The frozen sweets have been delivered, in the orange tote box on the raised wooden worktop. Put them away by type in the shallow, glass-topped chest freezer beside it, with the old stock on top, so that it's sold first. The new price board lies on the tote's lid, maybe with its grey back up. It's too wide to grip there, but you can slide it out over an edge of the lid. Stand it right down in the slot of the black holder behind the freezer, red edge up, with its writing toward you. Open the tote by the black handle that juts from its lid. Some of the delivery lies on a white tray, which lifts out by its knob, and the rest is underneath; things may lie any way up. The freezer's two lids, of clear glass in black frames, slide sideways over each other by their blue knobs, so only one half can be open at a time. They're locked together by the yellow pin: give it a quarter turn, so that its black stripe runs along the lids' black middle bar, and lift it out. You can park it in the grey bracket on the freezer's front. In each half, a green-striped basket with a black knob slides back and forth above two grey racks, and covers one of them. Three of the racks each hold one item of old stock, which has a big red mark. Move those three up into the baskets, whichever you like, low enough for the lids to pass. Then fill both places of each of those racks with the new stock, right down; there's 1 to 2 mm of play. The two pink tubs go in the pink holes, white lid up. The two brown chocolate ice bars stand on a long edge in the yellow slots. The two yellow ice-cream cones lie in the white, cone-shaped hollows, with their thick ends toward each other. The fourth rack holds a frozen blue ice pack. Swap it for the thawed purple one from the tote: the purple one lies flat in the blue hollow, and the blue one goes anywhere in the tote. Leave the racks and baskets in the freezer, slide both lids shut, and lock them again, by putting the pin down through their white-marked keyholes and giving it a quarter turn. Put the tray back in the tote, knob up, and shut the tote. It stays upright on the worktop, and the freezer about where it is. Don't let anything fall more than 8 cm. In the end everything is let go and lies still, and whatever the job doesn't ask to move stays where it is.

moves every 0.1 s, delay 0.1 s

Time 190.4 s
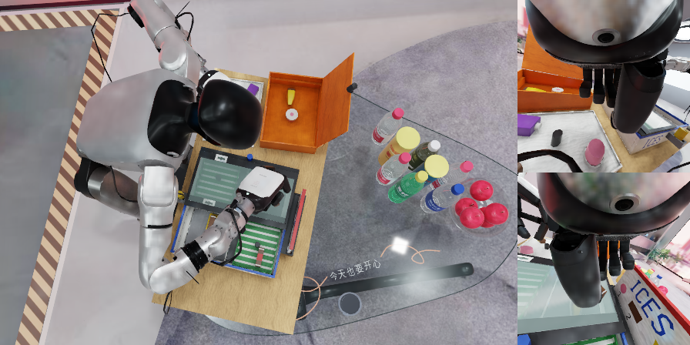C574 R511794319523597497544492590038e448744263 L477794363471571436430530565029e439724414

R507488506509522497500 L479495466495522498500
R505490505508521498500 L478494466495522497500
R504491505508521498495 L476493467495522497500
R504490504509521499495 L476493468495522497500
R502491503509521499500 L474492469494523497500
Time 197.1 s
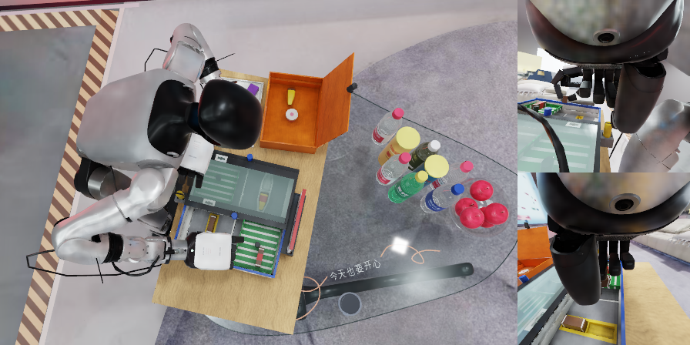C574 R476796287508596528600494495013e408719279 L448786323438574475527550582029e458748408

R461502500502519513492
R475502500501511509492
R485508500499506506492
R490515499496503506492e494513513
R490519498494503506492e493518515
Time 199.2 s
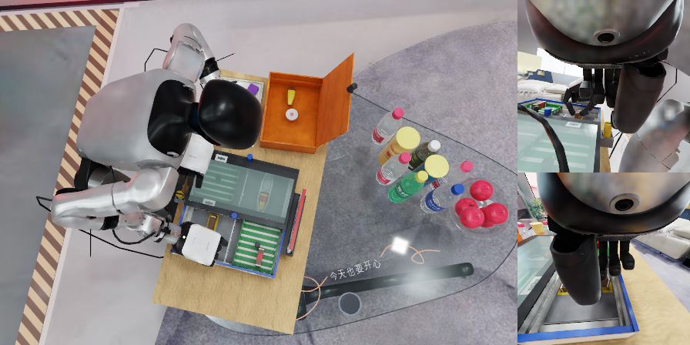C574 R466810288495599516597508476014e403729294 L448786323438574475527550582029e458748408

R497501499
R498500499
R498500499
hold
hold
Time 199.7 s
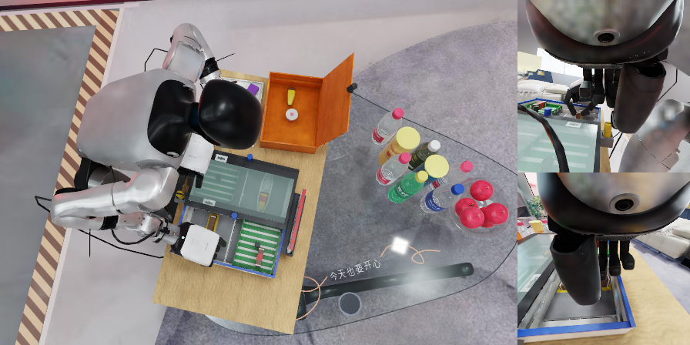C574 R465810287495599515596509475014e403729294 L448786323438574475527550582029e458748408

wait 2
R500500502502505502492
R501501503504510504492
R502502503504508503492
R502504502502503501492
R501506502
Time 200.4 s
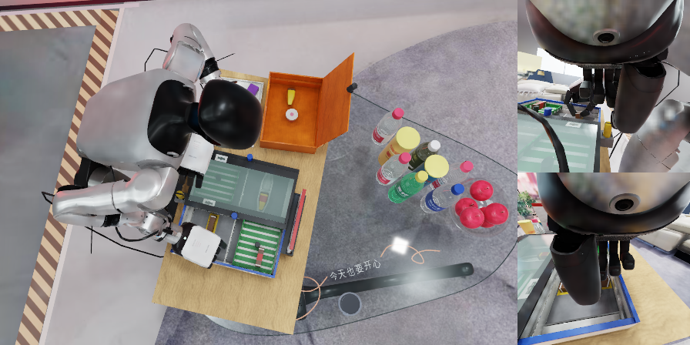C574 R466810287493598519594513468014e403731296 L448786323438574475527550582029e458748408

R500507502
R501505500
R500504498
R499503497
R501501496
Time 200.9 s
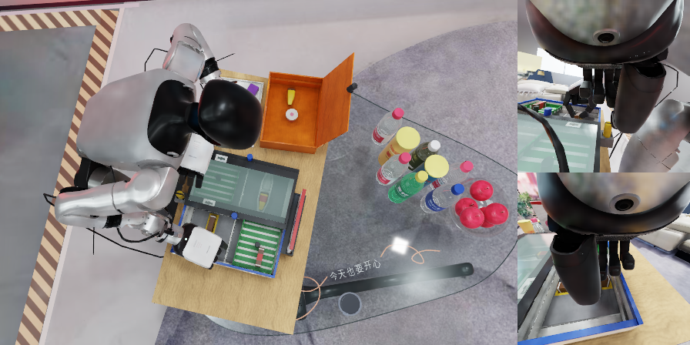C574 R466812287493598519594513468014e403732295 L448786323438574475527550582029e458748408

R502501496
R502501495
R501501496498500498492
R501501496496500497492
R501502496494500496492
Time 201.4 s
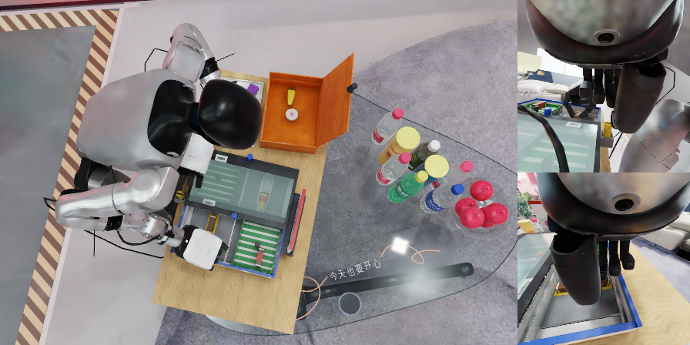C574 R466813287494598520594512468014e403733295 L448786323438574475527550582029e458748408

R500502496493500496492
R500502496493500496492
R501502496493500496492
R501502496493500496492
R500503496493500496492
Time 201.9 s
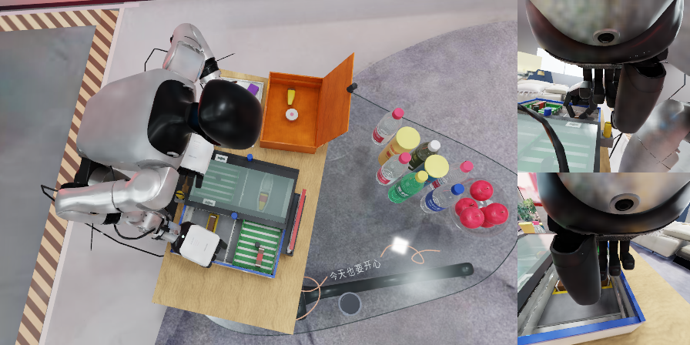C574 R466813287500599513595504468014e403733298 L448786323438574475527550582029e458748408

R500503495493500495492
R501502495493500495492
R500503495493500496492
R501502495493500496492
R500502496495500498492
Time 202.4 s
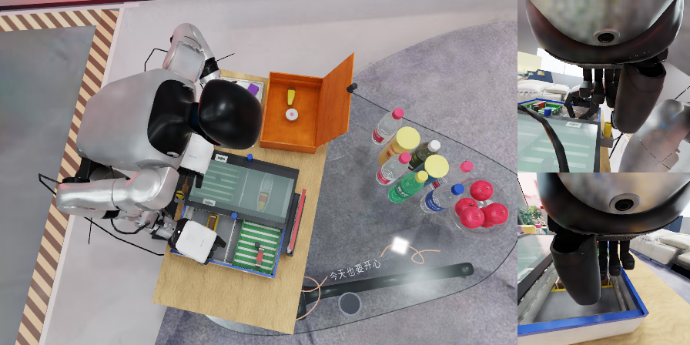C574 R466814287507600506595495468014e403733301 L448786323438574475527550582029e458748408

R500502496496500499492
R500502497
R500502498
R500502498499501501528
R500502498499501501528
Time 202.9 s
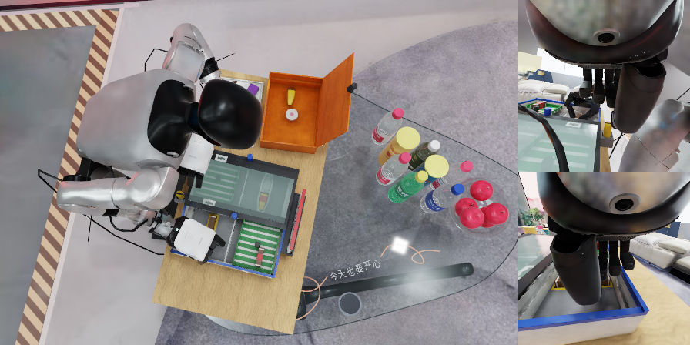C574 R466814287509600504595493469015e403734302 L448786323438574475527550582029e458748408

R500502498499501501518
R498502499499500502507
R497502499500500502505
R497502499500500502505
R497502499500501501505
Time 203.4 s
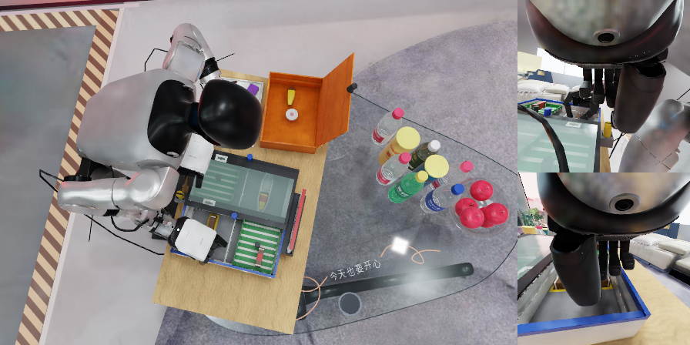C574 R467814287509600503595492469028e403734303 L448786323438574475527550582029e458748408

R497495499500501501505
R497487499500501501505
R499480500500500500505
R507474503500499497505
R511479509502496496505
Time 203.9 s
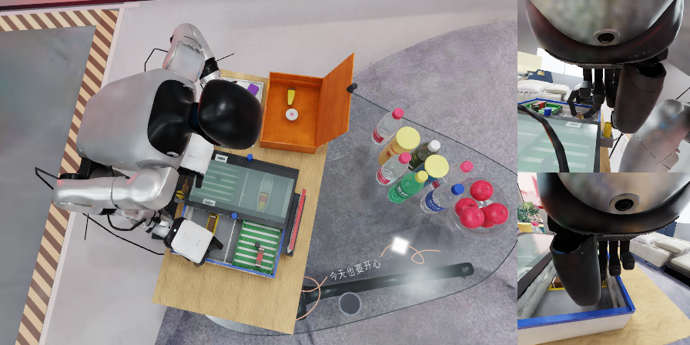C574 R464810286505600502594496467028e402730302 L448786323438574475527550582029e458748408

R512485513503495496505
R513489521505492496505
R513491525506491497505
R511492523505491497505
R511493521505493497505
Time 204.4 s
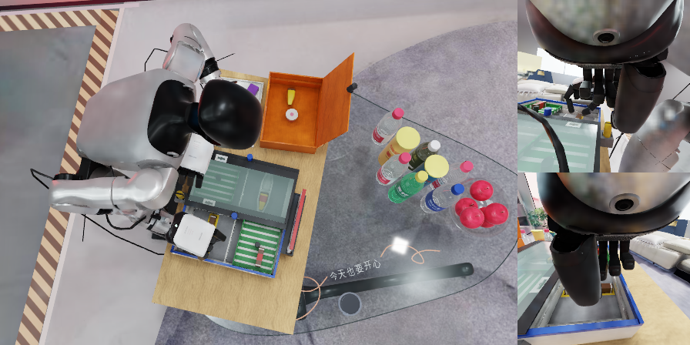C574 R467806292507599508597495475028e401727301 L448786323438574475527550582029e458748408

R509494519505493497505
R510493518505494497505
R509494516504494497505e500499501
R508494515504496497505
R507495513503495497505
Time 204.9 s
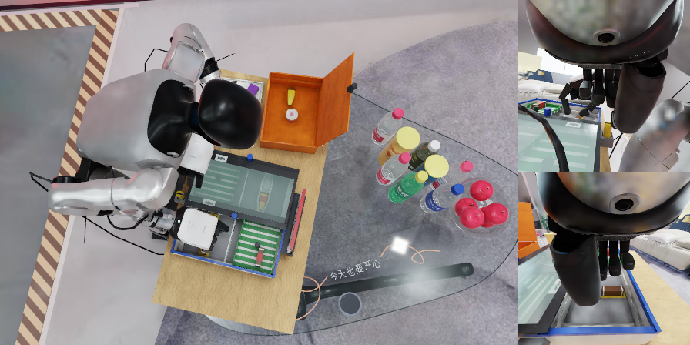C574 R468805297507599513598496480028e401726300 L448786323438574475527550582029e458748408

R507494513503495497505
R508494513503495497505
R507494510502497498505
R506495509502498498505
R506495507502498497505
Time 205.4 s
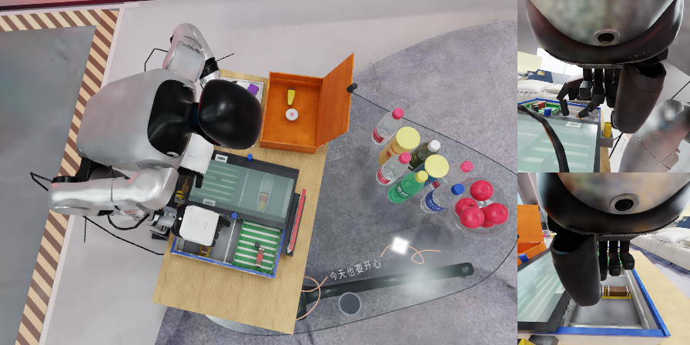C574 R469805299506599514599496484028e401726300 L448786323438574475527550582029e458748408

R506495506502498497505
R506495505502499497505
R506495505502499497505
R505496504501499498505
R503497503501499498505
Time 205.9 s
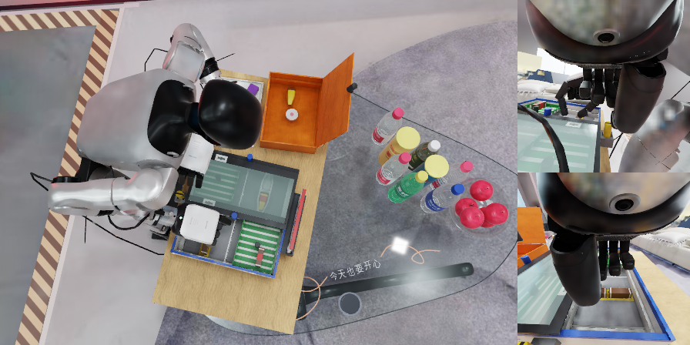C574 R470804300508598516599495485028e401726300 L448786323438574475527550582029e458748408

R501499502
hold
hold
hold
hold
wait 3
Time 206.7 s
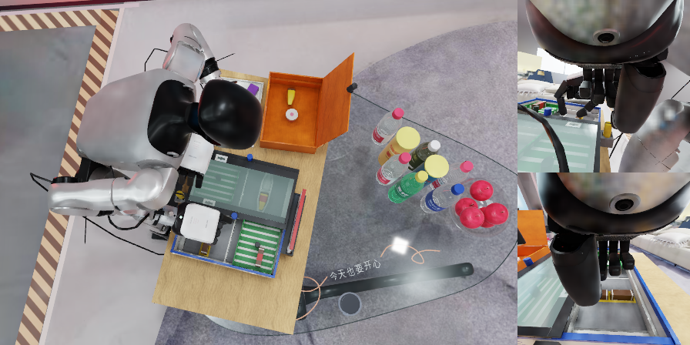C574 R470804300509598516599493486028e402727298 L448786323438574475527550582029e458748408

R505489497501500500500
R510478494502500500500
R525483487504497498500
R535494482505494497500
R538503479506493498500
R534502478503489499500
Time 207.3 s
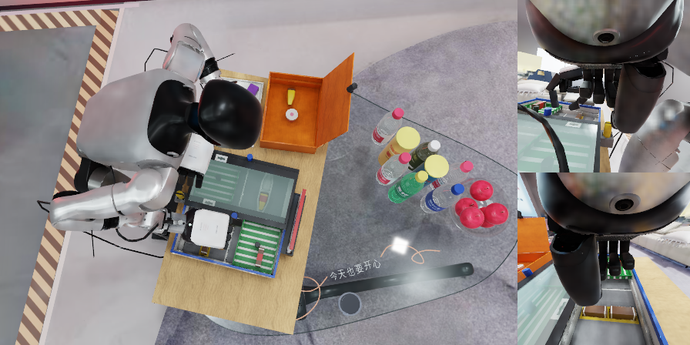C574 R480800297509597523600492494029e405729288 L448786323438574475527550582029e458748408

R532499478501484500500
R530495478498481499500
R529491480497481498500
R528490481496481498500
R529488482496481497500
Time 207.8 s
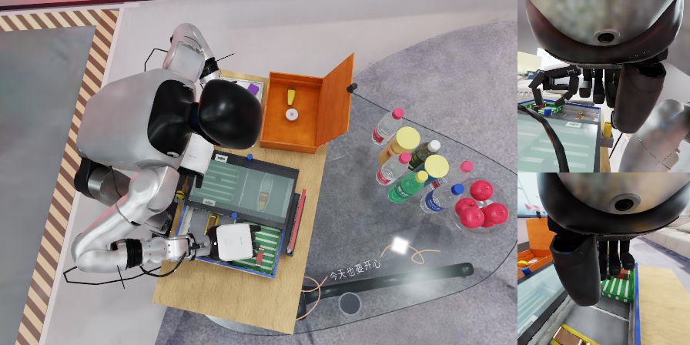C574 R491800291500597524597494525029e418732270 L448786323438574475527550582029e458748408

R529488482496481497500
R530488481496481496500
R527494485497486496500
R521502486499492496500
R516506490500498496500
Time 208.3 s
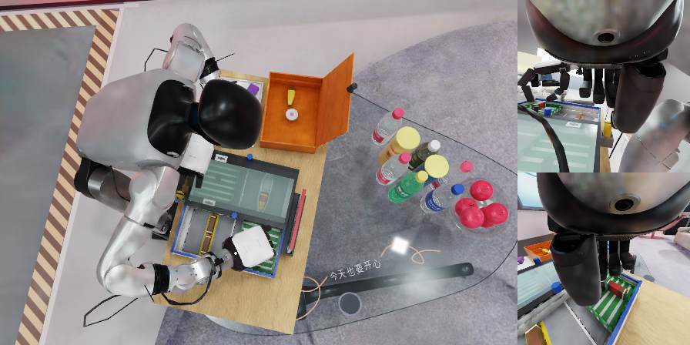C574 R498800287495598519586495551029e432730261 L448786323438574475527550582029e458748408

R512508491499500497500
R510509493499501497500
R512507493498502496500e504511501
R512505492498502496500e502510502
R512503492498502496500
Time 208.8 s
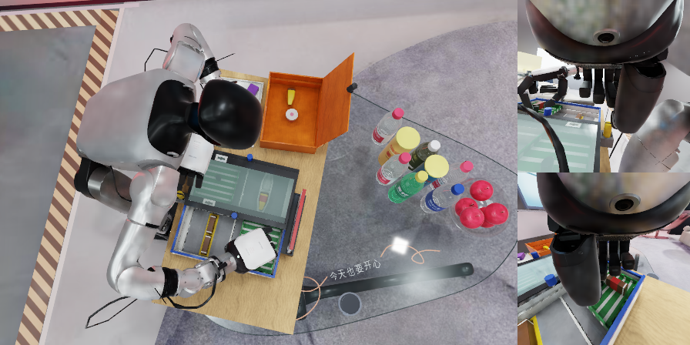C574 R498806287494598520585495552029e435732260 L448786323438574475527550582029e458748408

R511502492498501497500
R512501493499501496500
R513501493499502496500
R513501493499502496500
R512499493498502497500
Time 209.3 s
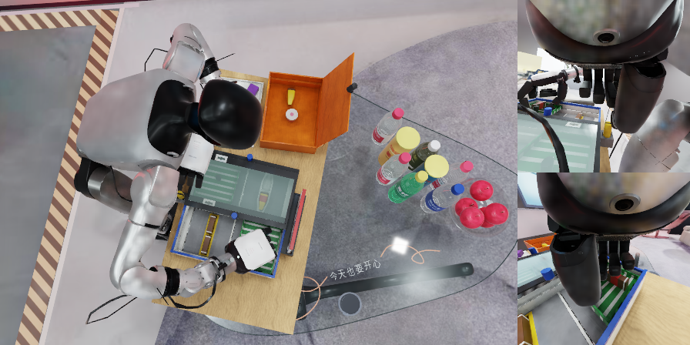C574 R499809287495598520585494552030e436735261 L448786323438574475527550582029e458748408

R510499493498502497500
R510499492498502498500
R510498492498502498500
R510498492498502498500
R510498492498503497500
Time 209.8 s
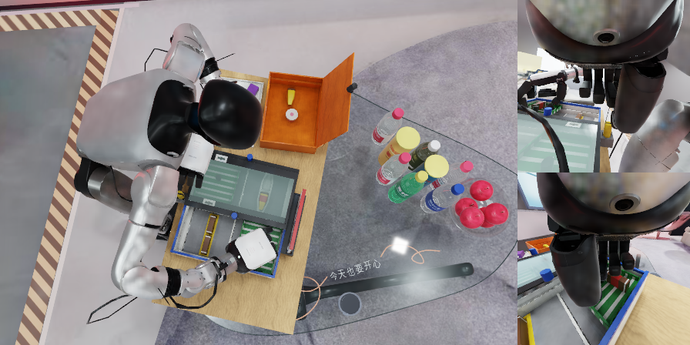C574 R499809288495598521585493553030e437735261 L448786323438574475527550582029e458748408

R510498492498503498500
R510498492498503498500
R509499492498503498500
R509499492498502498500
R509498492498502498500
R509498492498503498500
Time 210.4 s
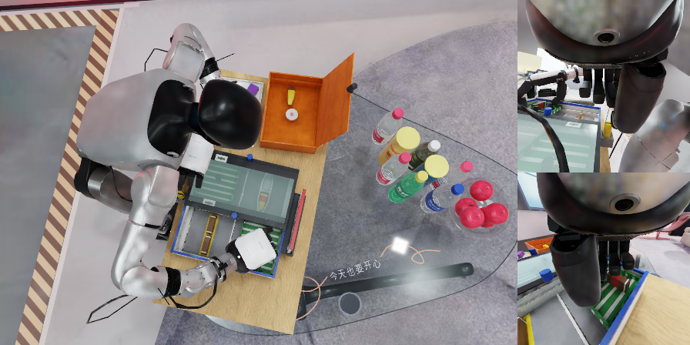C574 R499809288495598521585493553031e436735261 L448786323438574475527550582029e458748408

R510498492498503498500
R509498492498503498500
R509499492498502498467
R508499492498502499467
R508499492498502499489
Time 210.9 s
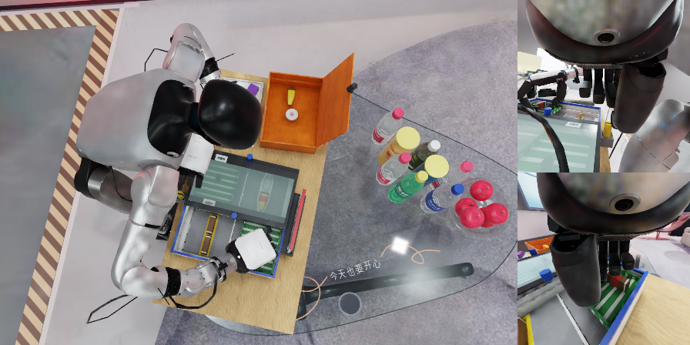C574 R498809287495598520585493553000e436735261 L448786323438574475527550582029e458748408

R512494490498503497500e502504501
R500500500500500500500
R500500500
R501498499
R502499498
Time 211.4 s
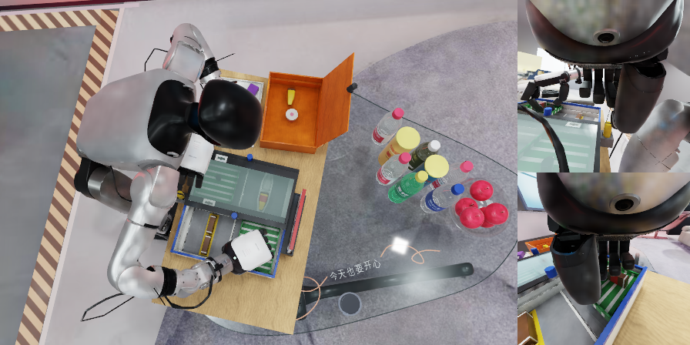C574 R497809287495598521585493551000e435735261 L448786323438574475527550582029e458748408

R501499498
R501499497
R502499497
R503499497
R502499497499499500539
R501499497499500501539
R501500497499500501523
R503501493498501501507
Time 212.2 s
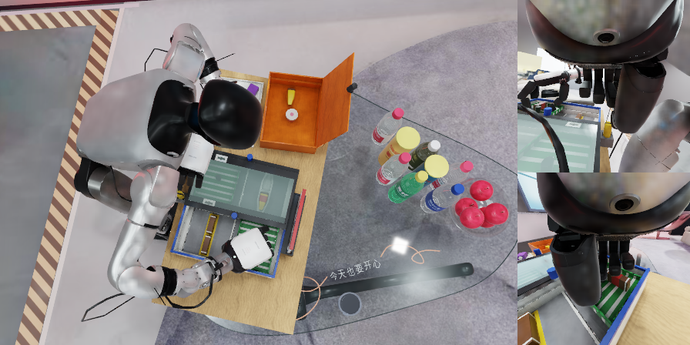C574 R496809288495597522585492553030e435735261 L448786323438574475527550582029e458748408

R503501493498501500506
R502501493498501500506
R502501493498501500505
R505488493497500500500
R508475492497499499500
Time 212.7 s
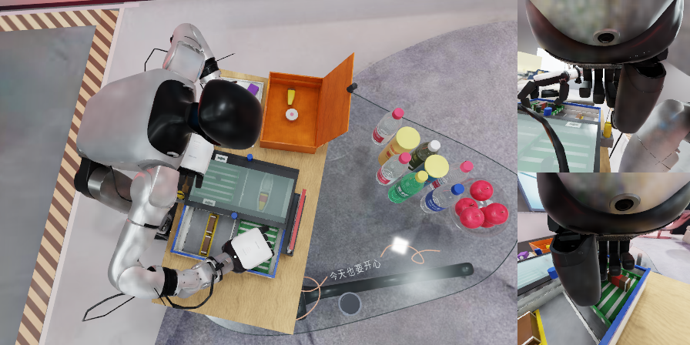C574 R496809287493598520584495554031e435734261 L448786323438574475527550582029e458748408

R518471495498501496496
R530472499500502492500
R527482499501503491500
R520490501501502493500
R513497503502501494500
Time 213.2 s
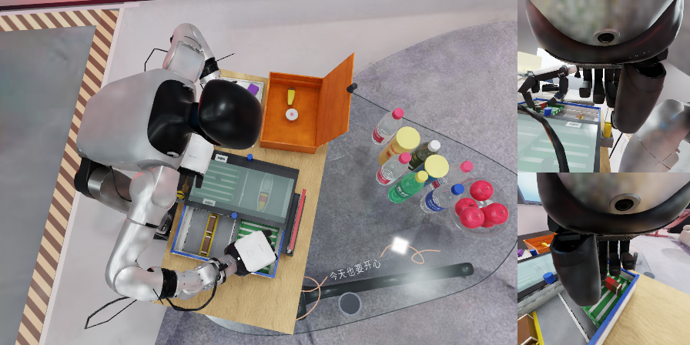C574 R498804284492598516586498552032e435731260 L448786323438574475527550582029e458748408

R511501505502499495500
R509502504502499496500
R509501504502499496500
R508500504502500495500
R509500504502499495500
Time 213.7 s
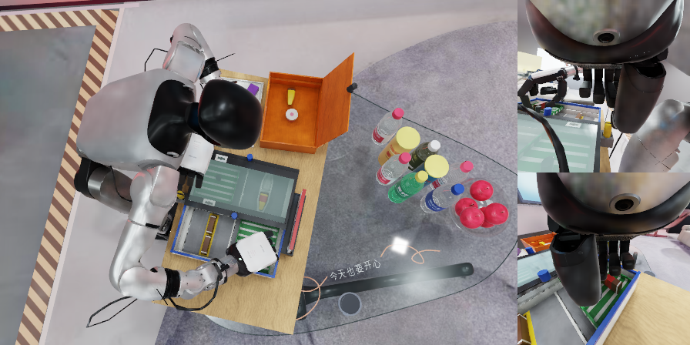C574 R499808284492598517586498552032e436733260 L448786323438574475527550582029e458748408

R509500504502499495500
R509499504502499495500
R508497504501499496500
R506497505501499497500
R506496505502500497500
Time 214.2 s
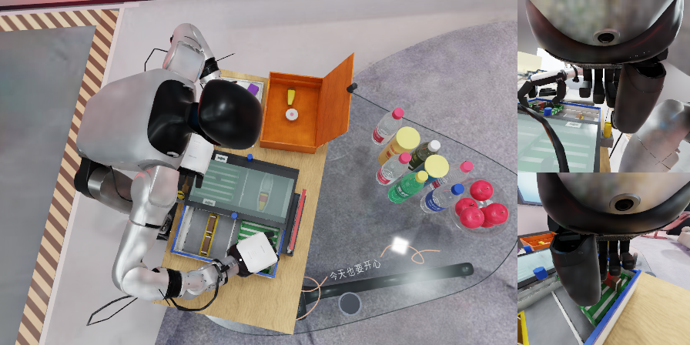C574 R500809284494598517585496552032e437735260 L448786323438574475527550582029e458748408

R506496505502500497500
R506496505502500497500
R506496505502500497500
R506496505502500497500
R506496505502500497500
R505496505501500497500
R505496505501500497500
R506496505502500497500
R506496505502499497500
R505496505502500497500
R505496505502500497500
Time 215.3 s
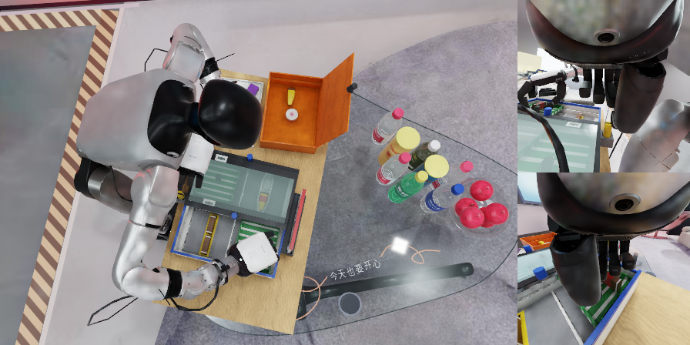C574 R500809284494598517585496552032e437735260 L448786323438574475527550582029e458748408

R506496505502500497470
R505496505502500497470
R506493505502500496485
R507493503501499496490
R506493503501499497490
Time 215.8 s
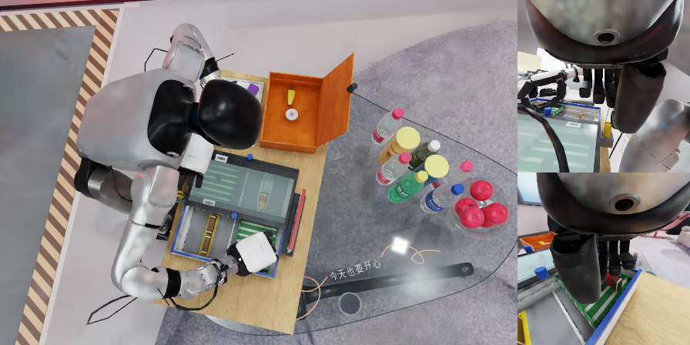C574 R499809284494598517586496551016e436735261 L448786323438574475527550582029e458748408

R507493503501499497490
R501493504501499496490
R495492507501499496490
R487491510501499495490
R480492512501499495490
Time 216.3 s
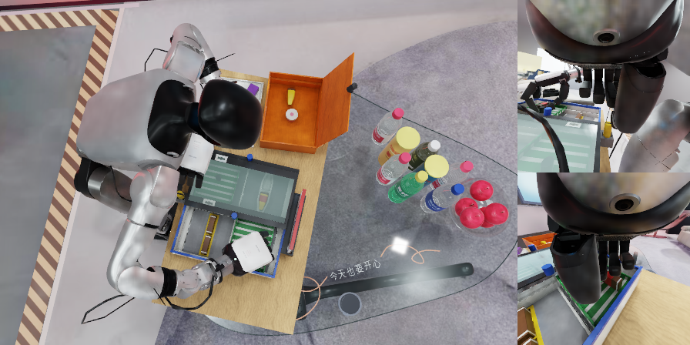C574 R494809285493598517586497551016e432733262 L448786323438574475527550582029e458748408

R477491513502499495490
R477491514501498494490
R477491515501498494490
R478491515501498494490
R477492516502498494490
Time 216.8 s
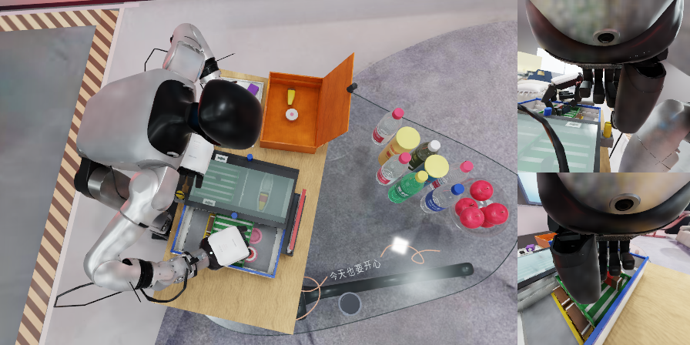C574 R479809289494598517586497551016e422729266 L448786323438574475527550582029e458748408

R479492516503498494490
R488492514503498494490
R490492514503498495490
R490492514503499495490
R490492514504499496490
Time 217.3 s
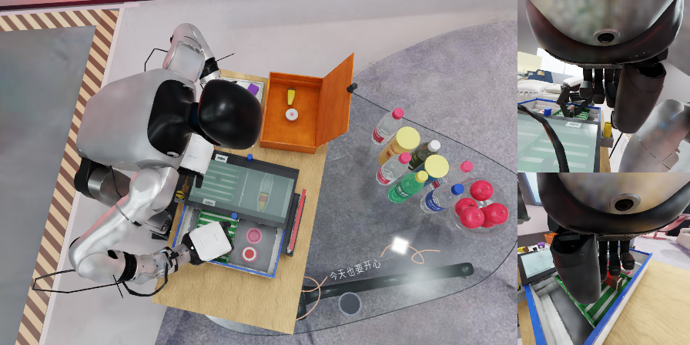C574 R469809292495599517586495552016e416726270 L448786323438574475527550582029e458748408

R493493513504499496490
R497493512504499496490
R498493511503499496490
R497494511503499496490
R496494512504500497490
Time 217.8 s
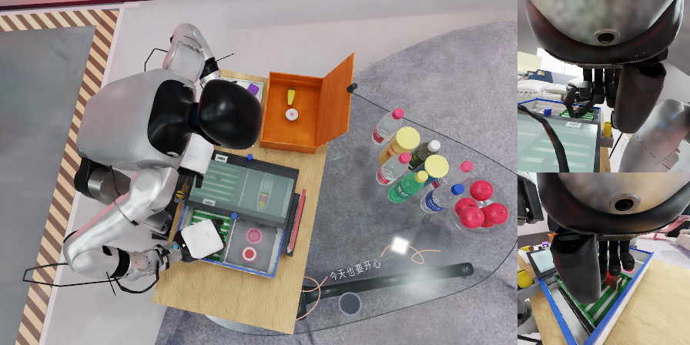C574 R465809293496599516585495552016e414724272 L448786323438574475527550582029e458748408

R496494512504500497490
R495494512504499497490
R498494511504499497490
R500494510504499497490
R501494510504500497490
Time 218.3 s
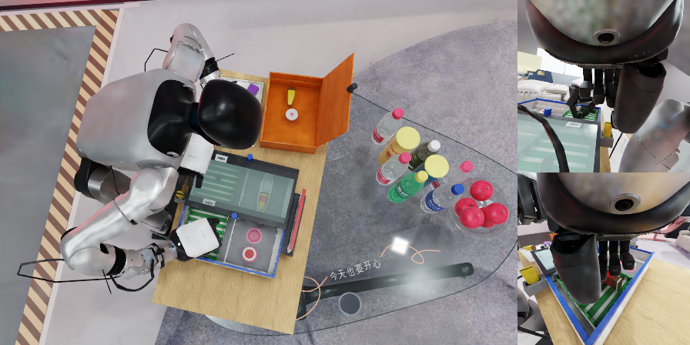C574 R464809293497599516585494552016e413724273 L448786323438574475527550582029e458748408

R501494510504500498490
R501494510504500498490
R502494510504499498490
R503494509504499497490
R503495509503499497490
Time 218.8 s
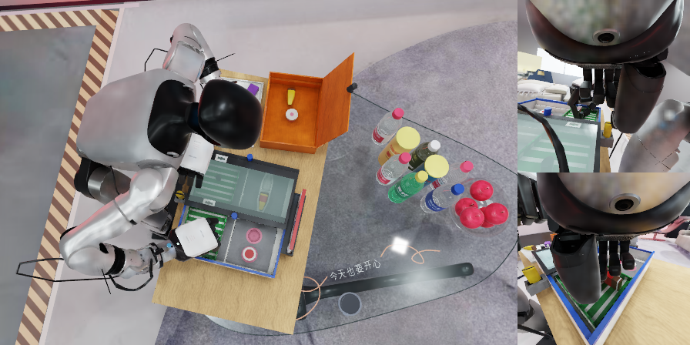C574 R463809293497599516585494552016e413724273 L448786323438574475527550582029e458748408

R503495508503499498490
R503496508503499498490
R502496508503499499490
R503496507503499499490
R503496507503499499490
R503496507503499499490
R503497507503499499490
R502497507503499499490
R503497507503499499490
R503496507503499498490
R503497507503500499490
R503497507503499498490
R503496507503499498490 L504502515504496501500
R504496506 L508504529508493501500
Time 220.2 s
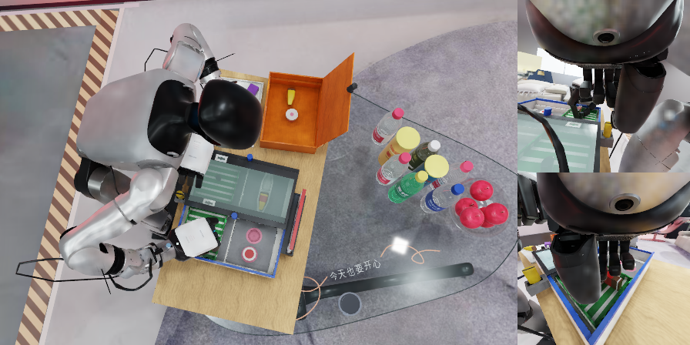C574 R463808293498599516585493551016e413723273 L448786324437574476526550583029e458746409

R504496506 L510501526507493501500
R504496506502499499529 L514500524506492500500
R504497507502499499529 L515502529507491500500
R503497506502499499517 L512503527507493500500
R499492496499501501506 L516503526507493499500
